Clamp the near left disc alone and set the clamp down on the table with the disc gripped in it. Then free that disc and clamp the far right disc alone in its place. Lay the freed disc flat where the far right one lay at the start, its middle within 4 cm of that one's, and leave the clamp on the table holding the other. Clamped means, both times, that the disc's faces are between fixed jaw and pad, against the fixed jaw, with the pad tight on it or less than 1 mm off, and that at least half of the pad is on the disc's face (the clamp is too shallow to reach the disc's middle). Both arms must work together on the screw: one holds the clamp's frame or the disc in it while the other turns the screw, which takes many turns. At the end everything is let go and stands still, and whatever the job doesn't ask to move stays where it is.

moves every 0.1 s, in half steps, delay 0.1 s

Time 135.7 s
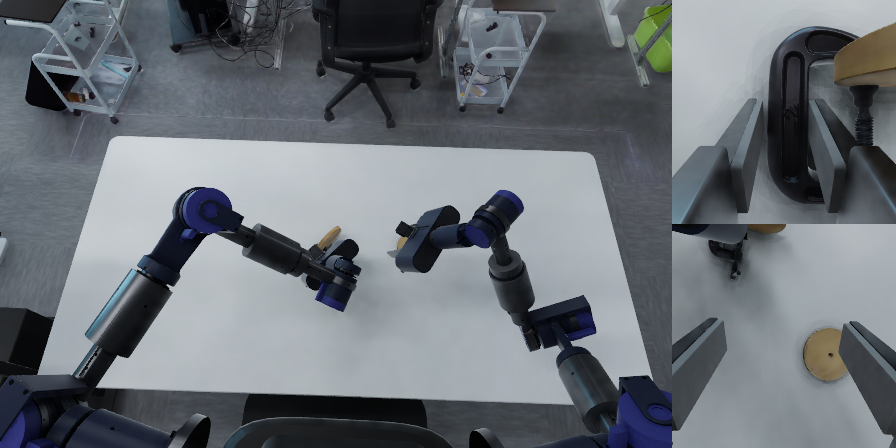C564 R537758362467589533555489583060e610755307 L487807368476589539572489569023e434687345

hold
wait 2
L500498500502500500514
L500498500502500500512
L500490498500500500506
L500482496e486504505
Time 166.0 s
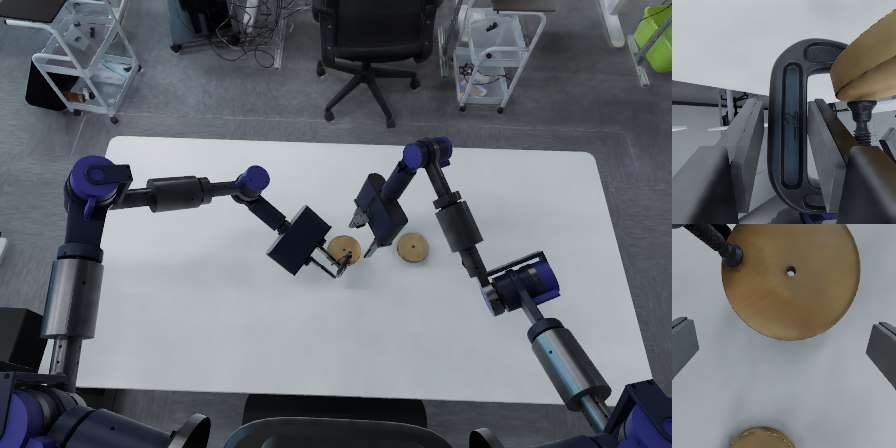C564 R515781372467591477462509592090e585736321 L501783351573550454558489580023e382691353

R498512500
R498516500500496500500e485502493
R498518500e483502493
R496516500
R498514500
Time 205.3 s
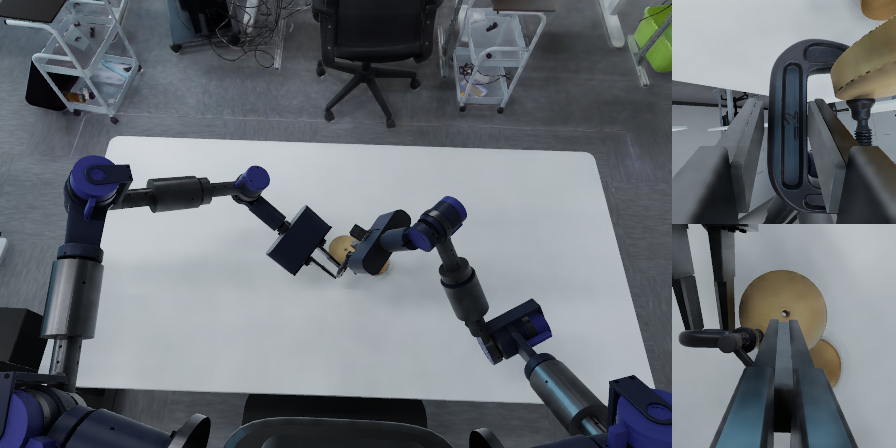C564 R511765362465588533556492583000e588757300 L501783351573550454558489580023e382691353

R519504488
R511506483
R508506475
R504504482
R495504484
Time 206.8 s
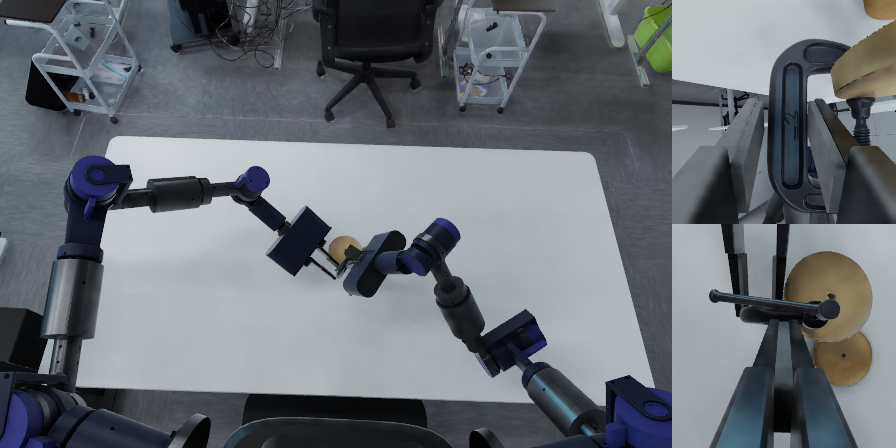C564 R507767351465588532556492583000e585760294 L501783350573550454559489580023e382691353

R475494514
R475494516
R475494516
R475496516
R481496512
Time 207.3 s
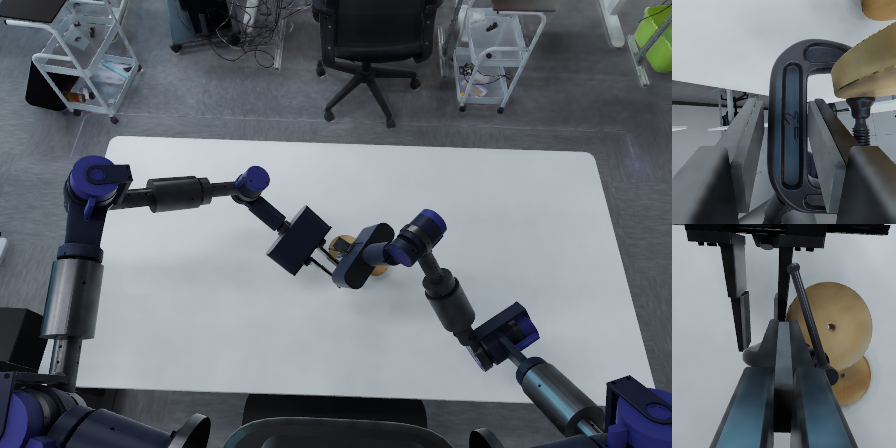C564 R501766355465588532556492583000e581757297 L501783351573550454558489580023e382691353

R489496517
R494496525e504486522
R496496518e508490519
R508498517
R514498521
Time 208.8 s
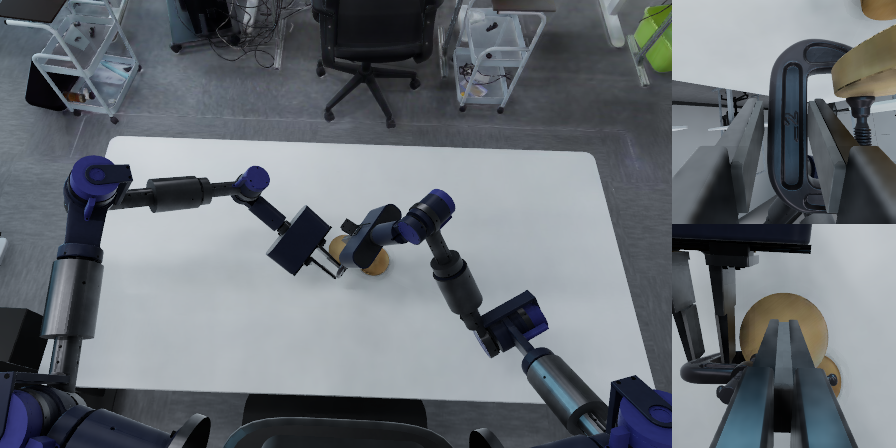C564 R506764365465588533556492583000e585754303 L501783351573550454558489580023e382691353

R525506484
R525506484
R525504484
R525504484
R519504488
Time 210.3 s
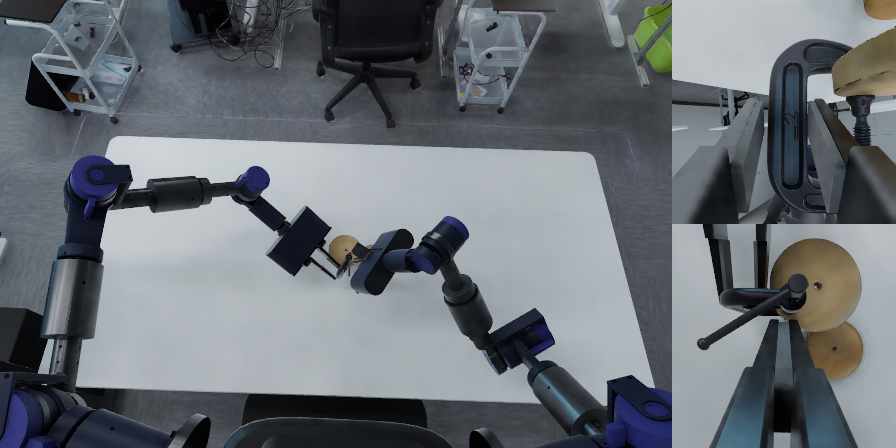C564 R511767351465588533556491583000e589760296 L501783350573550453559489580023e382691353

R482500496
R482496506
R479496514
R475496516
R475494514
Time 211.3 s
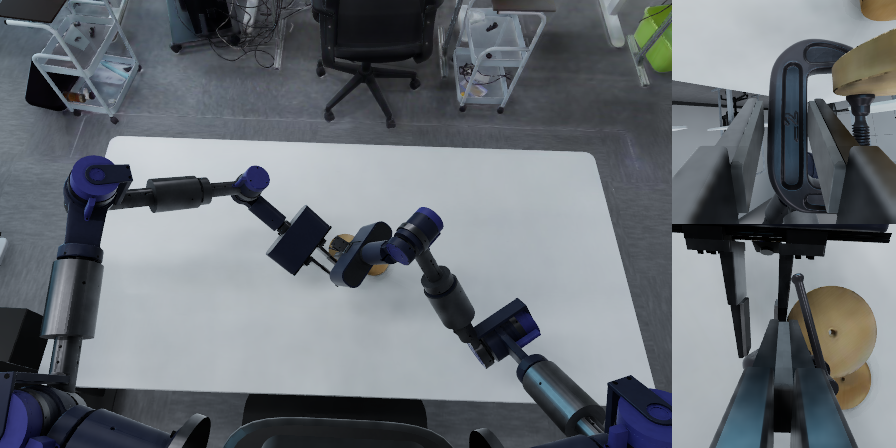C564 R499766356465588532556492583000e581756299 L501783351573550454558489580023e381691353

R494496525
R498496518
R505498516
R512498521
R516496525e518492519
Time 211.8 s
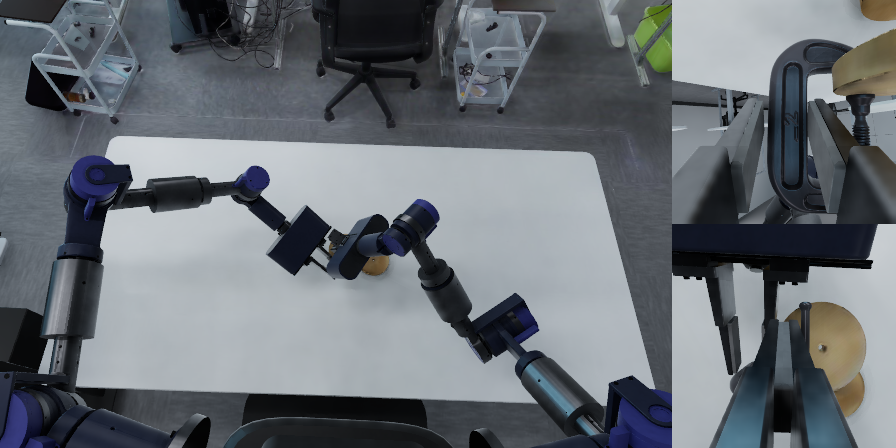C564 R499765360465588532556492583000e580754301 L501783351573550454558489581023e381691353

R516498525e518492519
R516498525
R509498515
R517500509
R525500506
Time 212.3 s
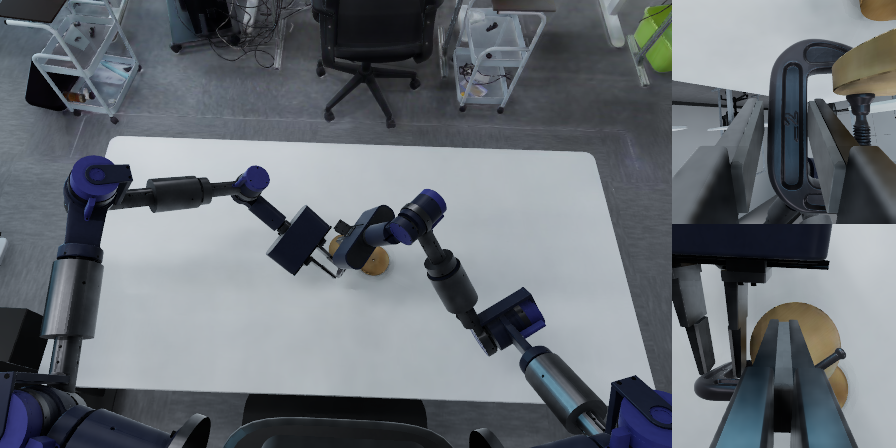C564 R502765365465588532556492583000e584753304 L501783351573550454558489581023e382691353

R518500504
R516504495
R521504486
R525504484
R525506486
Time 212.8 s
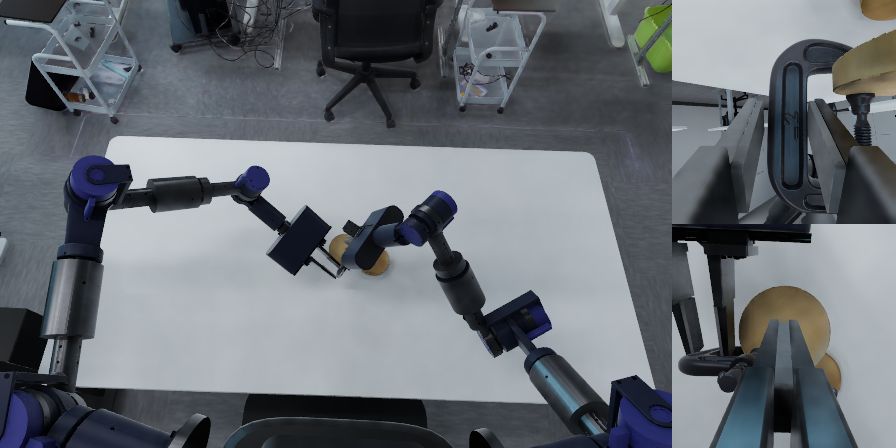C564 R508765364465588533556492583000e588755303 L501783351573550454558489580023e382691353

R525506484
R525506484
R525506486
R519504488
R513504483
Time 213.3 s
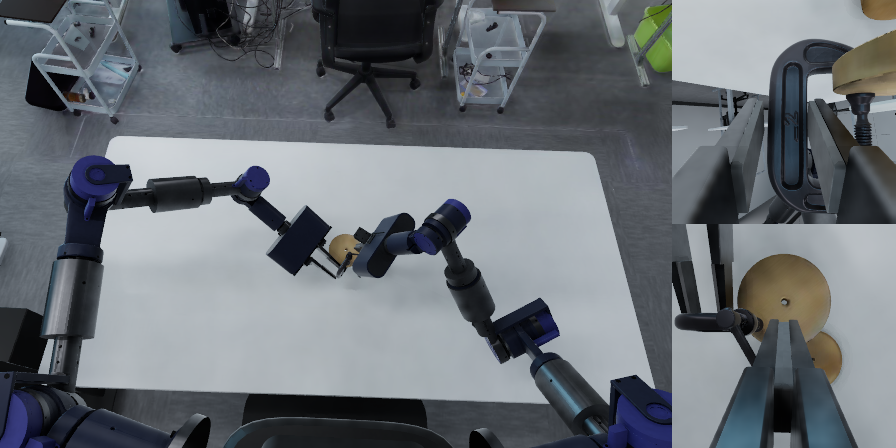C564 R514766361465588533556492583000e592758301 L501783351573550454558489580023e382691353

R508504475
R504504482
R497504486
R491502485
R488502483
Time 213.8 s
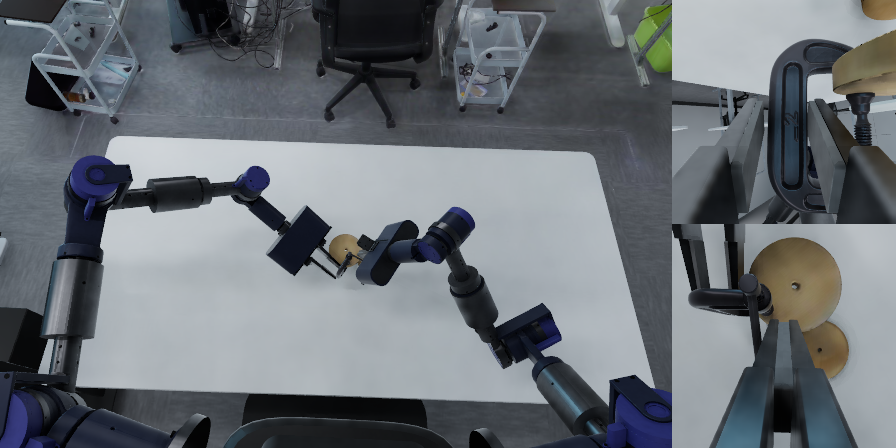C564 R515767357465588533556491583000e593759298 L501783351573550454558489580023e382691353

R491502485
R491502487
R491502487
R493502489
R493502489
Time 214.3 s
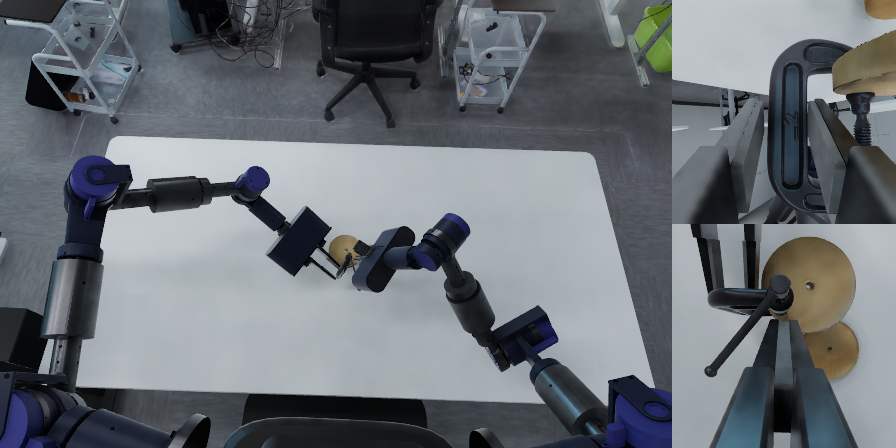C564 R513767354465588533556491582000e592760297 L501783350573550453559489580023e382691353

R493502491
R493500491
R494500495
R494500499
R494500501
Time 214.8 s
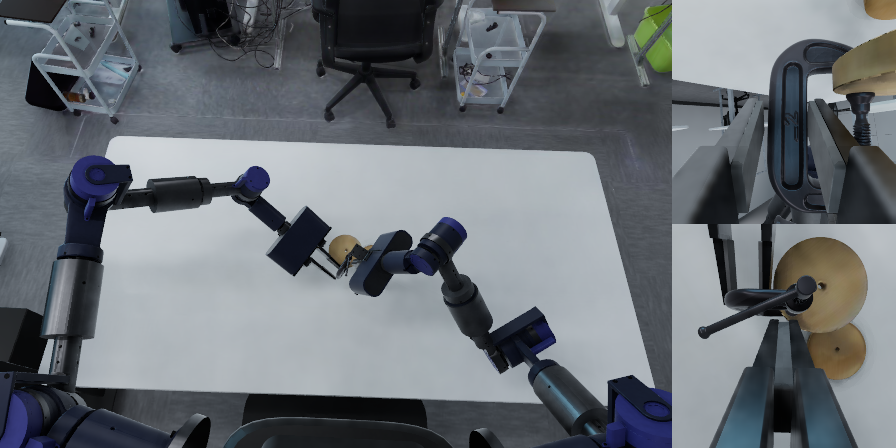C564 R511767351465588533556491583000e591760296 L501783350573550453559489580023e382691353

R494500501
R494500501
R494500501
R494500499
R494498499
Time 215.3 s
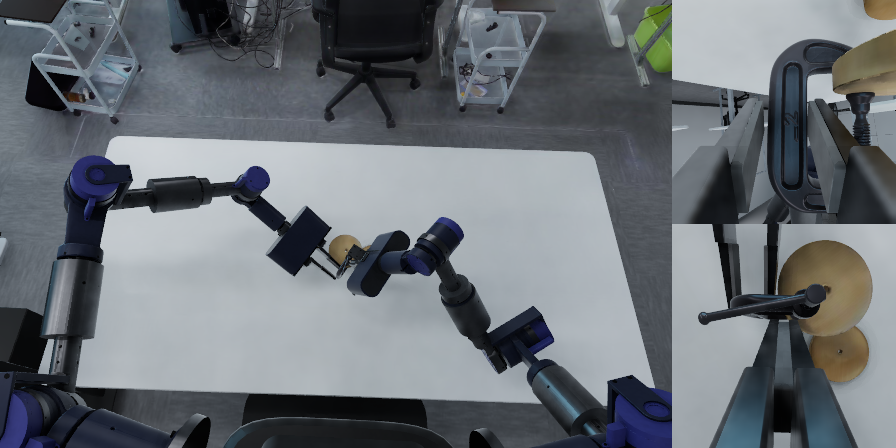C564 R510768351465588532556491583000e590760296 L501783350573550453559489580023e382691353

R496498500
R496500500
R494500501
R494498501
R496500500
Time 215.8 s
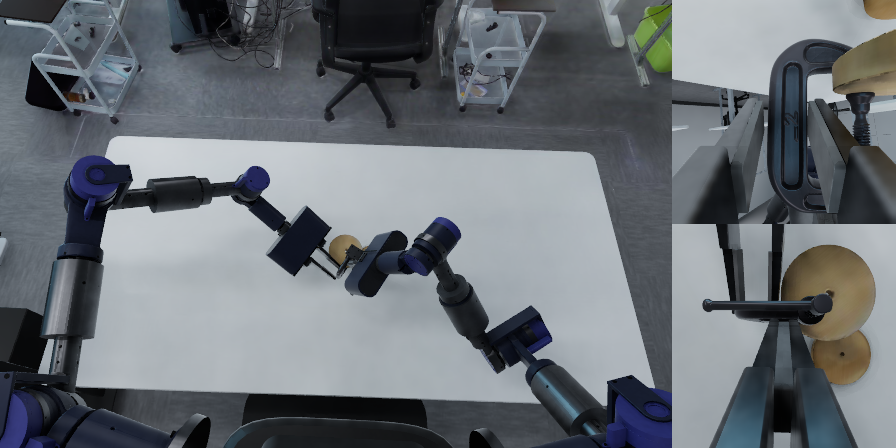C564 R509767351465588532556491583000e589760296 L501783350573550453559489580023e382691353

R494500501
R494500501
hold
hold
hold
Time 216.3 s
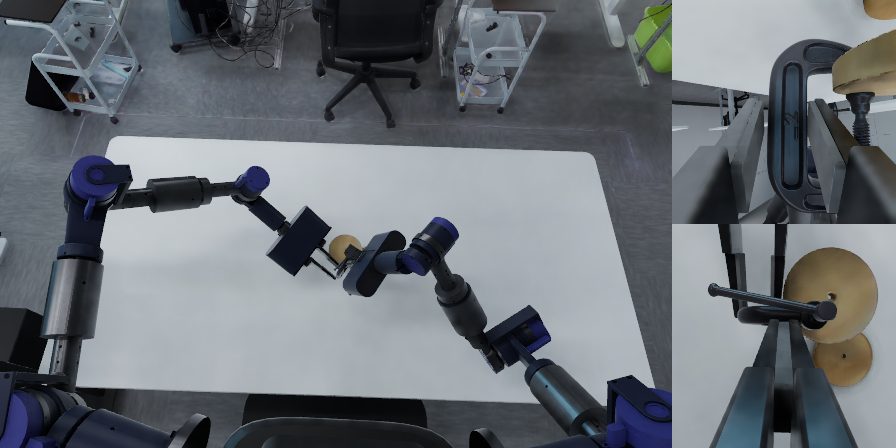C564 R508768351466588532556492582000e588760296 L501783350573550453559489580023e382691353

hold
R512498499
R524496498502500500500
R522496498
R516488501
R510478501
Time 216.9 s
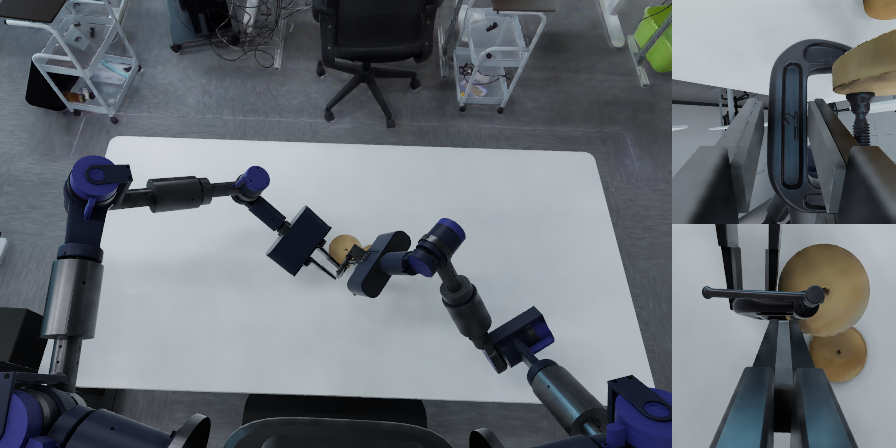C564 R511766351465588533556491582000e590760296 L501783350573550453559489580023e382691353

R508472501 Le510488503
R506480501 Le512488503
R506482503500496500500
R508476503500494498500
R506484501
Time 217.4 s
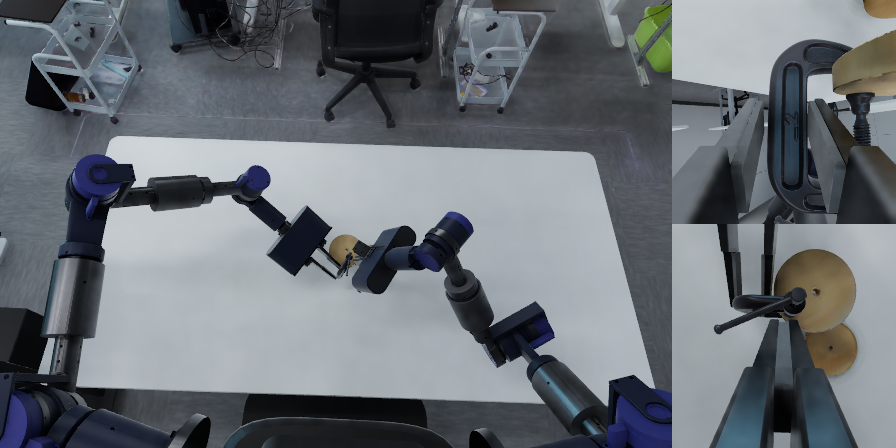C564 R512761351465588532554491584000e589758299 L501782350573550453559489580023e383690354

R509496509500494498500
R516502519498488498500
R520502522498486498500
R518500521498486498500
R518500521498488498500
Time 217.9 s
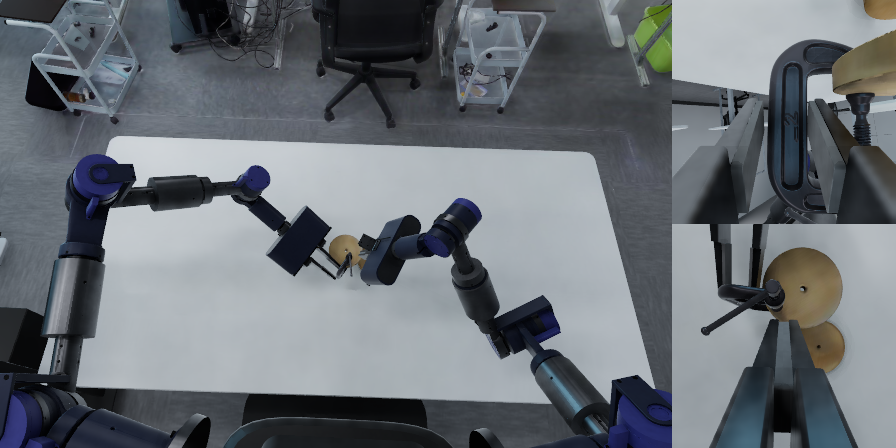C564 R516759355463589528546491588000e592756303 L501783350573550453559489580023e383689354

R520502522498488498500 Le508492501
R520502522498486498500 Le510492501
R518502521498488498500
R518502521498488498500
R518502521498486498500
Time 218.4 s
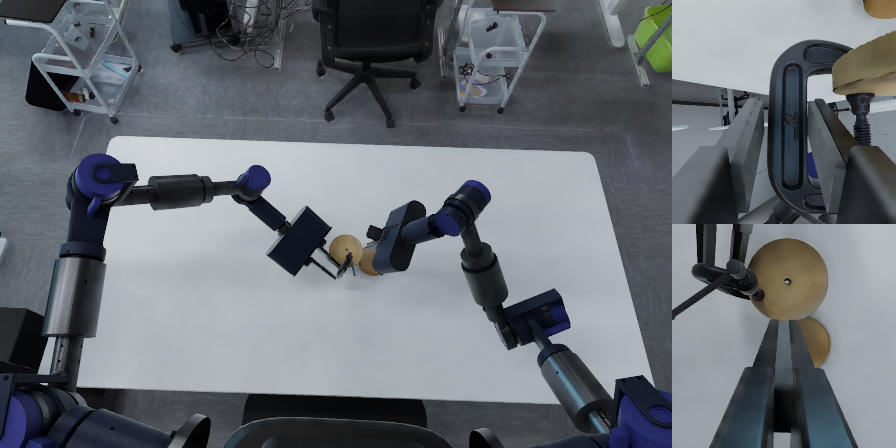C564 R520760360462590522534492594000e597753308 L501783350573550453559489580023e384688354

R518500521498488498500
R518502519498488498540 L495506506511500509490
R518504519498488498540 L489510513520500520490
R515506517498488498540 L487508515524500524490
R515506517498488498540 L487508515524500524490
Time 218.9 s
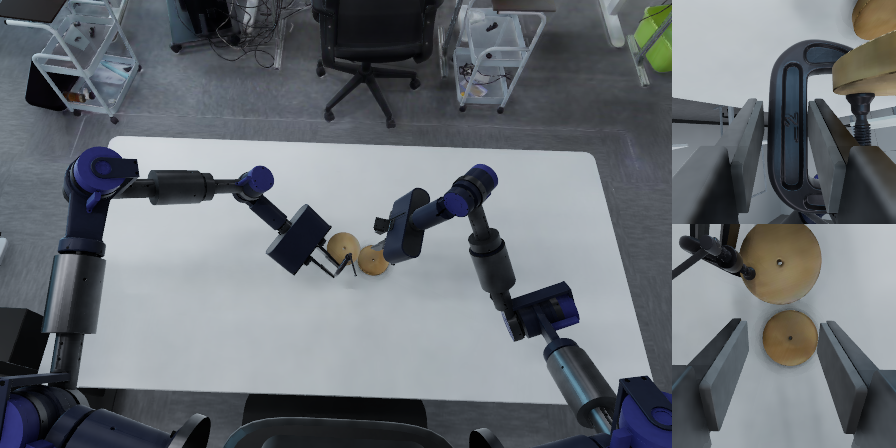C564 R524761365461591515522493597044e600750311 L500784352568561459559487580023e387679354

R515508517498488498540 L487508515524500524490
R515512515500490498520 L487508517524500524490
R513516511500490498500 L487508517526500524490
R511520507498490498500 L487508517526500526490e592410470
R509522507498492498500 L487508515524500526490e603416461
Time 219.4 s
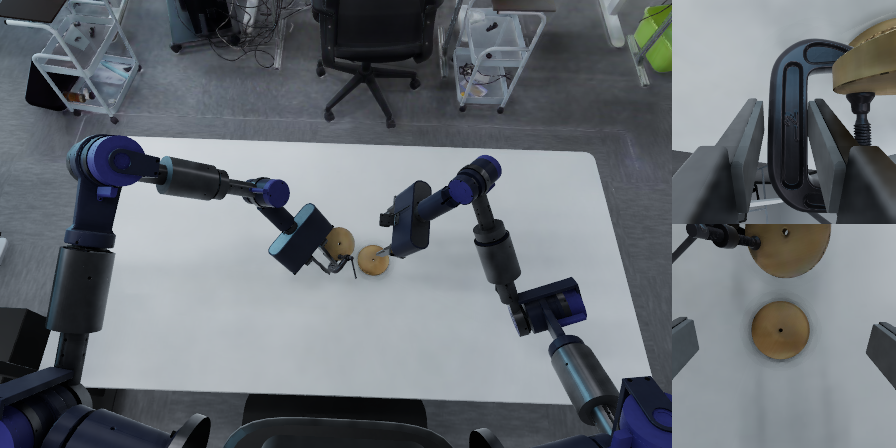C564 R528764369460591510511494599090e604749313 L496787356550583477562483577023e406655350

R509522507498492498500 L485508517524500526490
R506522505498492498500 L485508517524500524490
R506524501500492498500 L487508517524500524490
R506524501500492498500 L485510517524500526490
R506524501498494498500 L485508515526500526490
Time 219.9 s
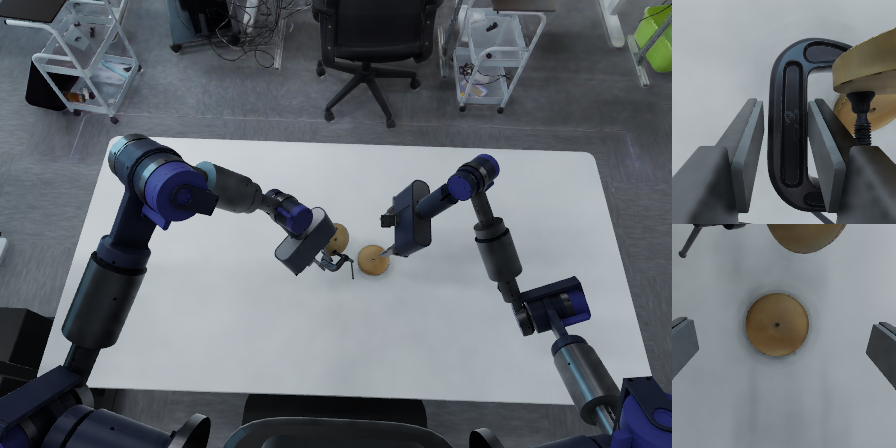C564 R529769370461592507504494600090e606749313 L493790360532595495565482574023e430640339

R506524501498494500500 L485508515526500526490
R506524501500492500500 L485508517524500526490
R504520502500494498500 L487508515520502520490e519504486
R504516502498496498500 L491506515517506517490
R504514502 L491506513515504515490
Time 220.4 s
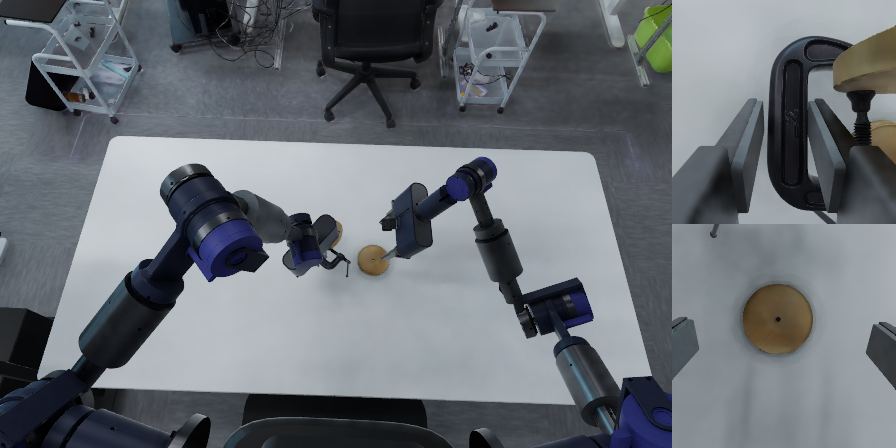C564 R531775370462592503498495600090e607750313 L489792364511598515567482572023e450637325

R504514502500496500500 L489506513515502515490
R504520502500492498500 L485508515515502517490
R506528501498492498500 L484510519514502517490
R504518502 L489506511507502509490
R504516502500496500500 L489508511506500505490e484516521
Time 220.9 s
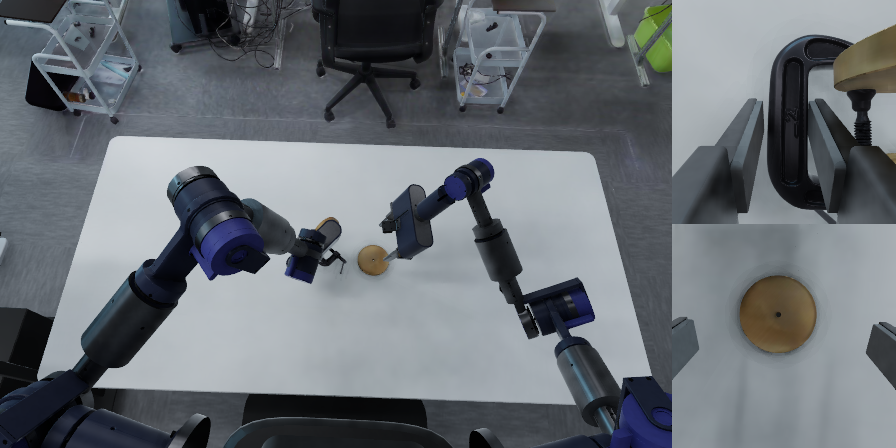C564 R531779371462593501493496600090e608750312 L486795367498596527571483569023e451641326

R504522502500492498500 L482510520509498507490e482520524
R506528501498492498500 L480512520509500509490
R506528503498492498500 L480512520509500509490
R506528503498492498500 L482510520509500509490e488526521
R506524501498492498500 L484510519507500507490e473528532
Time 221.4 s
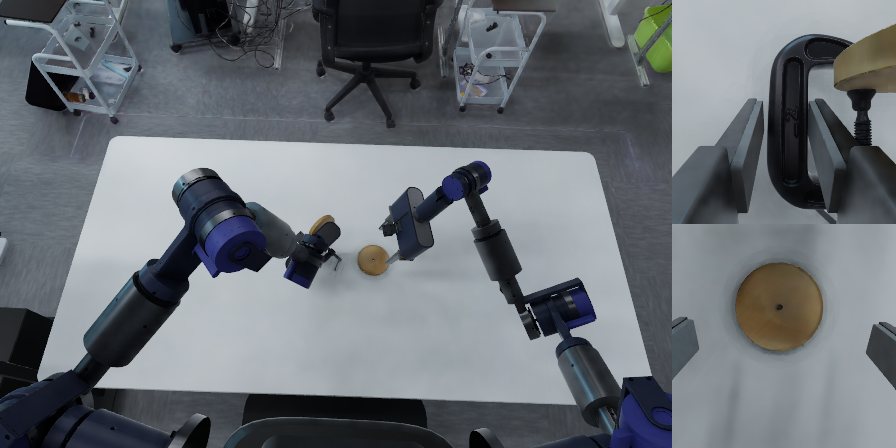C564 R533787372463593497486498599090e609750312 L482797372490593535572482567023e450646329

R506522501500494500500 L483510517506498505490
R504522502500494500500e495506494 L483510515507498507490
R506522501498494498500e494504497 L485508515507500507490e480528524
R506520501498494498500 L485508515507500507490e467532535
R504518502 L487508513505500506490
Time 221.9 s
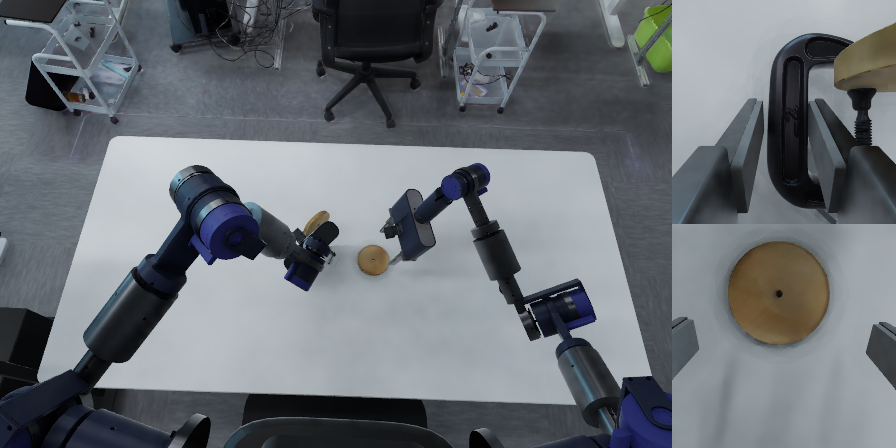C564 R535792373464593494481498598090e609751312 L478799376485591540573483566023e446652334

R502516502500496500500 L489508511505500506490
R502510500 L493504507e474524522
R502508500500498498500 L494506505e461532534
R502510500500496498500 L492510505502498502490
R504512500 L492510505
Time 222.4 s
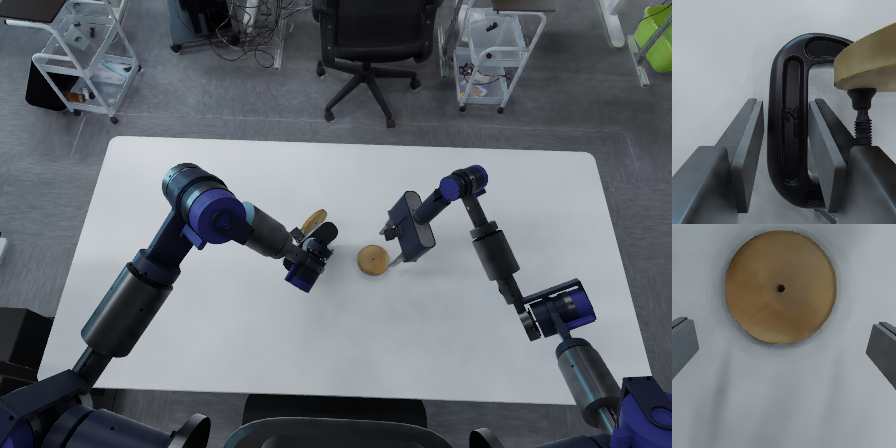C564 R535795373465594493477499597090e609751312 L476801378482589542573483566023e440659340

R504510502498498500500 L494508505e470532523
R502510502498496500500 L494508505502500502490e458540530
R502510500 L494508505
R502506500 L496506502
R502504500 L496506502e471532519
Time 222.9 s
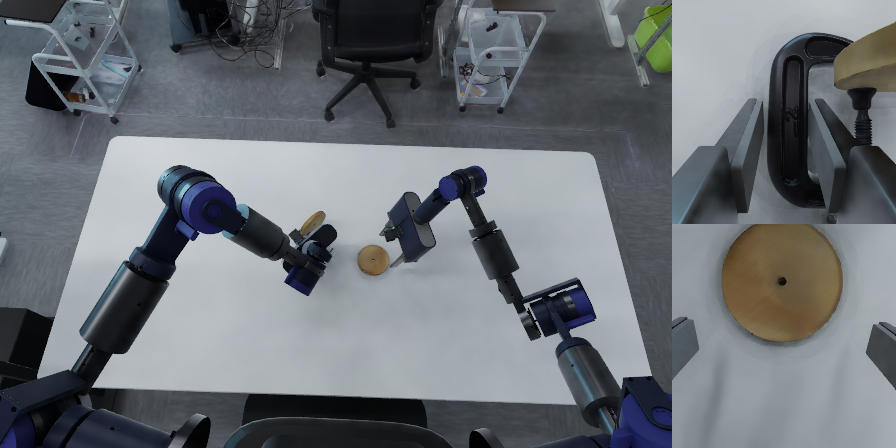C564 R536797373465593492475499597090e609751312 L475804379481588543573483566023e435666344

R502506500500498500500 L498506502e462542523
R502506500 L496508498
R502506500 L498506498
R502506500500498498500 L498504500e471538515
R502506500 L498504502e461548517
